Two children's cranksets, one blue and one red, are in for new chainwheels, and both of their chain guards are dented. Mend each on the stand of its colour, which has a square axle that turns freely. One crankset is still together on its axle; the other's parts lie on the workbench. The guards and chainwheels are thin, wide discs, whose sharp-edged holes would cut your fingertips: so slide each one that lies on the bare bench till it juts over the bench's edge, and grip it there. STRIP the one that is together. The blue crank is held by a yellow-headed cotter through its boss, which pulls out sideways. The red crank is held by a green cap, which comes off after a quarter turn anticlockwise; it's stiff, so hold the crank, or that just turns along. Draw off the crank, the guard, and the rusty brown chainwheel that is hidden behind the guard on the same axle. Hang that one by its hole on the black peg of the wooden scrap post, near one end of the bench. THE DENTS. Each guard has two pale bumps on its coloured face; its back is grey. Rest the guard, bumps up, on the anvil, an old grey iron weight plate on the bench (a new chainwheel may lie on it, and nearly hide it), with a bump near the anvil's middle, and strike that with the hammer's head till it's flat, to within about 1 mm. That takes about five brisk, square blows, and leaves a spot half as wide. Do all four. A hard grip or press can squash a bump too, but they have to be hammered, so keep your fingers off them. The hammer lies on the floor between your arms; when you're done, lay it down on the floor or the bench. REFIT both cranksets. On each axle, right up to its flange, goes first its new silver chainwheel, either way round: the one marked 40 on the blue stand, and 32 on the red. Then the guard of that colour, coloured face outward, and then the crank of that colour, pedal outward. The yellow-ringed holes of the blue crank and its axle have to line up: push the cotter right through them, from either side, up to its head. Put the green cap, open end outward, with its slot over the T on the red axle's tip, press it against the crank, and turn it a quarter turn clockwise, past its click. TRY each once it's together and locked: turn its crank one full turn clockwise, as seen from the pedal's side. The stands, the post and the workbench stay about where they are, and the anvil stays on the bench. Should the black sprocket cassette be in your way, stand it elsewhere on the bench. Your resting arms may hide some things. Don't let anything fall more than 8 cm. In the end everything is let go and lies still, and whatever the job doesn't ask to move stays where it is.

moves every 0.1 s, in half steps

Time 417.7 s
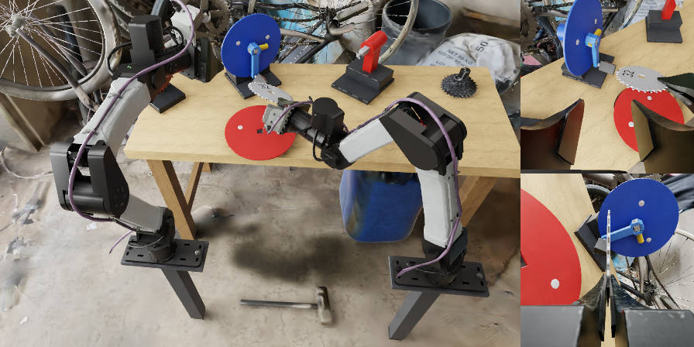C552 R503679451431496573540414533003 L466649450564523573574504433059

R646416530468480573498 L637530538539518491500
R643422530462476571498 L641518546545516488500
R638430527454470568498 L645506548552516483500
R634436521448466566498 L646498547555516480500
R629446515445462567498 L645494544558516480500
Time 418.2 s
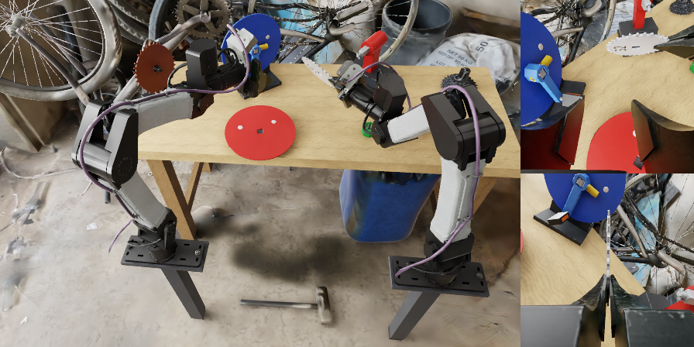C552 R540673464433489573568451555003 L496663456577510563562513423059

R623448513444460566498 L644490538558518480500
R596450514452462561498 L646488532561518479500
R573468515458462556498 L648476533563518476500
R540496513466468542498 L640460530565518475500
R520504509472474529498 L629454525562516475500
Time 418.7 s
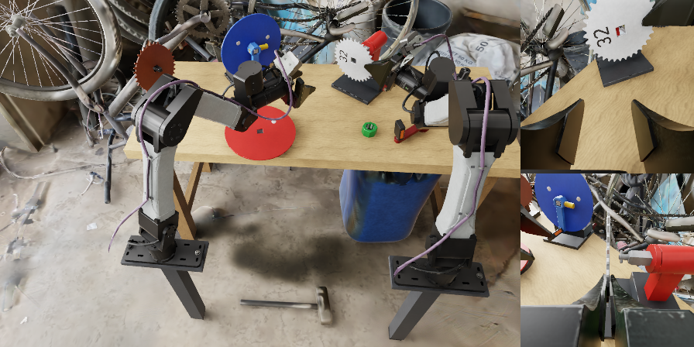C552 R563669470428482567569493572003 L525676463585492552551528419059

R512492511486482517498 L602452516553514476500
R513476516496488509498 L580456508545512481500
R513476516499494504498 L547458499533508484500
R509486511 L525460493525506488500
R503492507 L514466488519504491500
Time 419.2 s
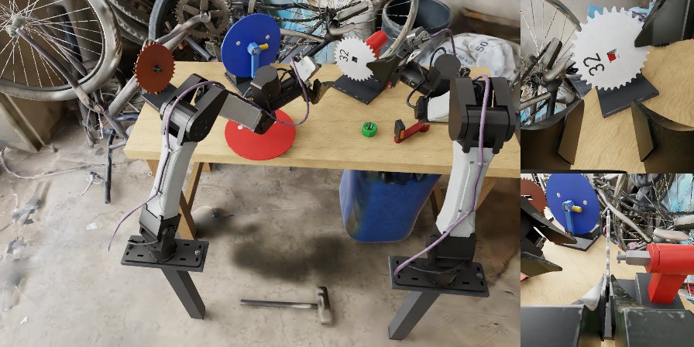C552 R564668471424481563564498577003 L536675467586479546551538422059

R501494508 L512470486515504493500
R503494510 L514476488513504495500
R503494510 L514478488513504495500
R504494508 L513482489511504495500
R503500507 L507492493507504497500
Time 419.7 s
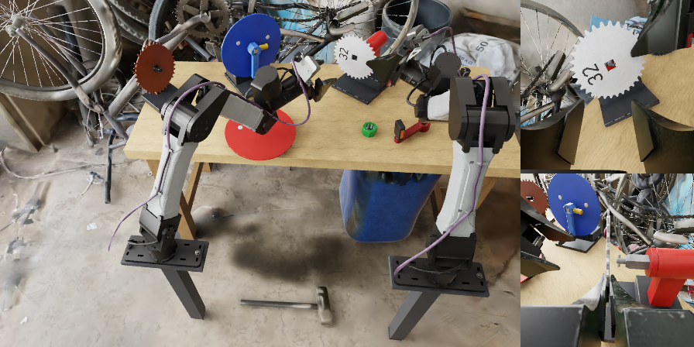C552 R564666471424480562563497577003 L538671466586473543551541424059

R504504505
R502506504 L500504500
R502506504 L499504502
R503504502
R503502502
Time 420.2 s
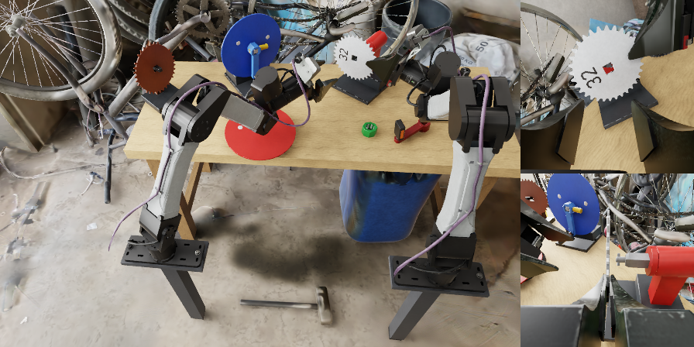C552 R564667471424481562563499577003 L538671465587473542550542424059

hold
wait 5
R503498502502504501498
R505498503
R508498506
R508498506503506500498
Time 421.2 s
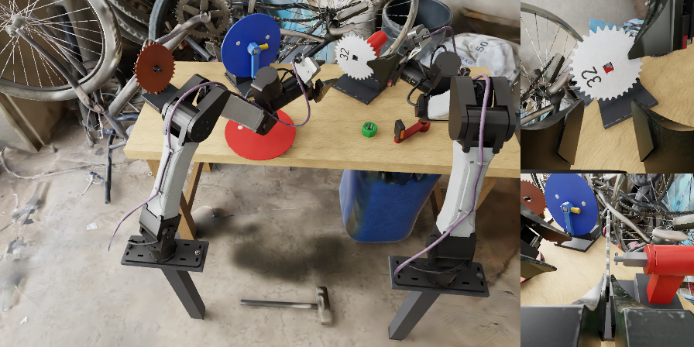C552 R565667472425481563564500576003 L538671465587473542550542424059

R508498506503506500498
R509496509504508501498
R510496510506510499498
R512498511507510497498
R514498512507512497498
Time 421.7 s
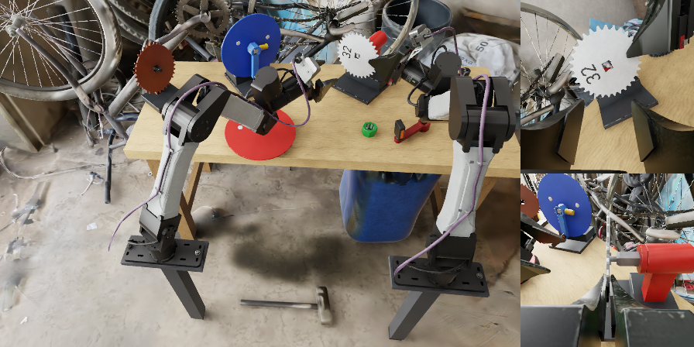C552 R566667474428480566568501574003 L538671465587473542550542424059

R514500512508512496498
R514500515508514496498
R514500515508514496498
R512500511506510495498
R508500506506508495498
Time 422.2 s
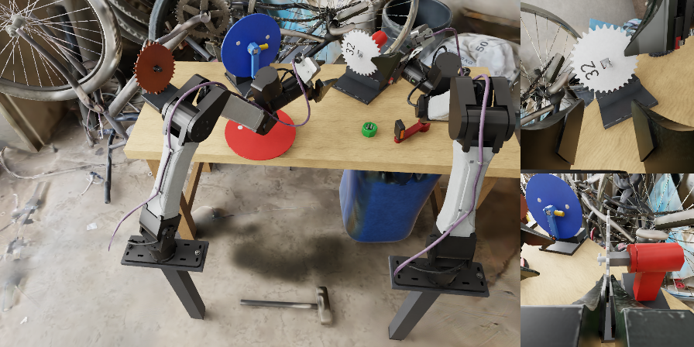C552 R568667476432479570572499570003 L538671465587473542550542424059

R505500503505504496498
R503500502503504495498
R503500502503504495498
R503500502503504495498
R503500502503504495498
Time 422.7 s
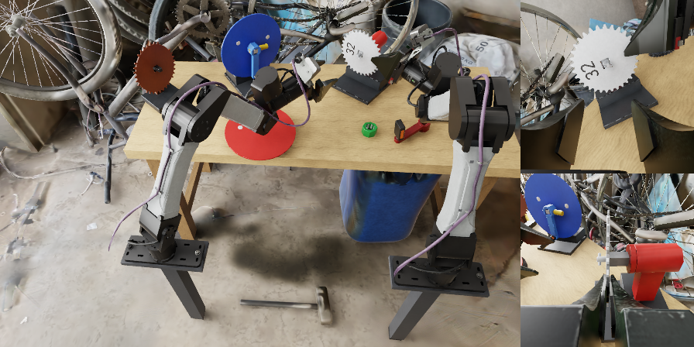C552 R568667476432479570572498570003 L538671465587473542550542424059

R503500502
R503500502
R500500500500500500498
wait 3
R504500501
R507498500
R513498506500498500498
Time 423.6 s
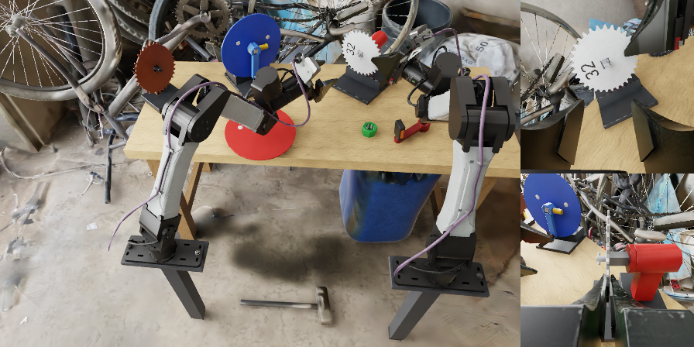C552 R568667476432480570572496569003 L538671465587473542550542424059

R518498513500496503498
R518498515500494503498
R517498514500490503498
R513498509500488503498
R510498507499484504498
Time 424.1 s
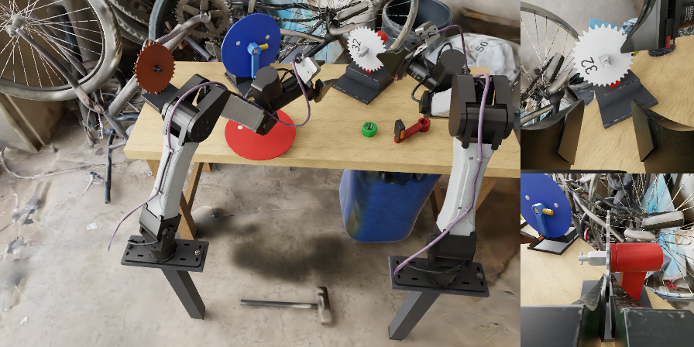C552 R573667480432479570572496569003 L538672465587473542550542424059

R504498501500486503498
R503498500500490503498
hold
hold
hold
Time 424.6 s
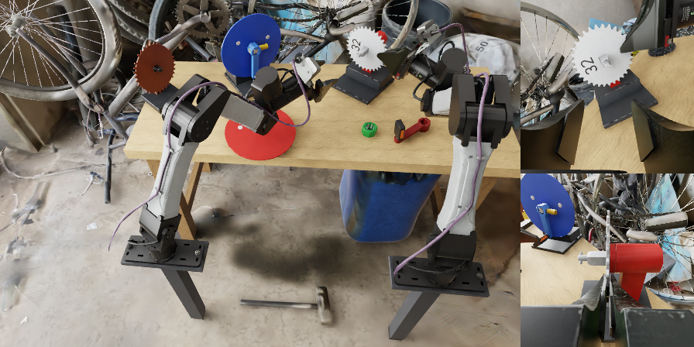C552 R573667481430479568570497571003 L538672465587473542550542424059

hold
R501498496
R501498496
R500498497
R500498497
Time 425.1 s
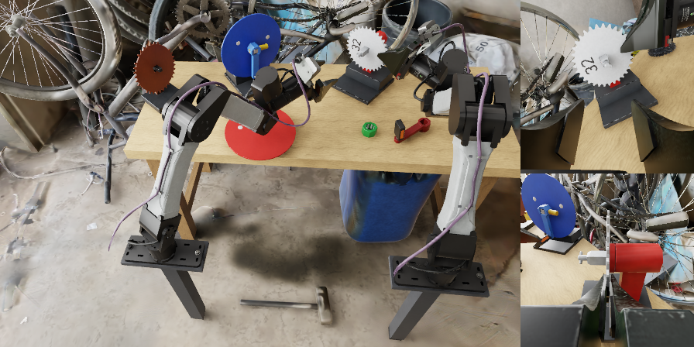C552 R574667481429478567569497572003 L538672465587473542550542424059

hold
R498498496
R500498497
hold
R500498497
hold
R498498496
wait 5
R498498499500500500529
R498498499500500500529
R498500499498500499522
R491506499
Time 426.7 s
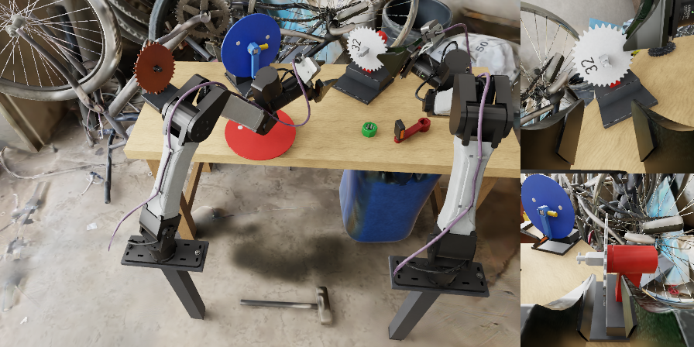C552 R575666480429477567570495572031 L538672465587473542550542424059

R490508500
R490506500
R493506500
R504494491
R514480480
R525464468
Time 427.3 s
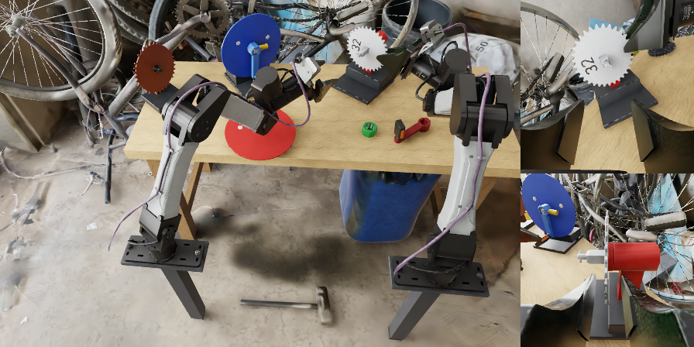C552 R575666480429478567569497572031 L538672465587473542550542424059

R531452460
R535452461
R530462465
R516482477495498504500
R508498486492498504500
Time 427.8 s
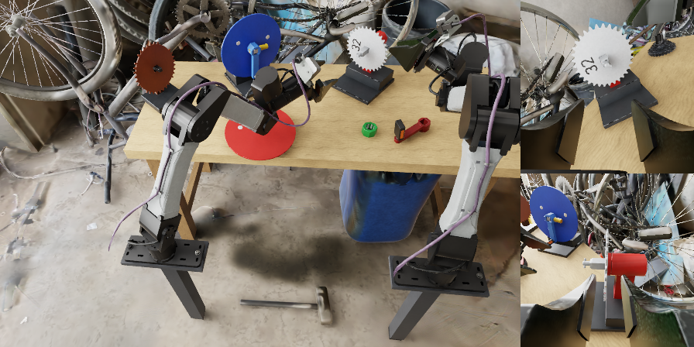C552 R580658475429477567569494572031 L538672465587473542550542424059

R504506491492498504500
R503506492493498503500
R503506492495500504500
R505504493
R503502495
